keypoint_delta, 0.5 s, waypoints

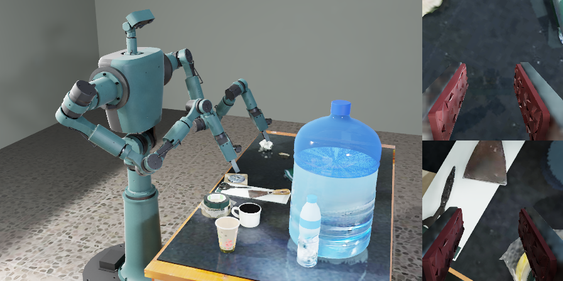R 95 735 1711, 41 91 7, 17 0 -99, 33. L 252 732 2048, 42 91 6, 15 -1 -99, 28. Camera 871, 0 34 94, 100 0 0

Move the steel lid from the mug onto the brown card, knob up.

done
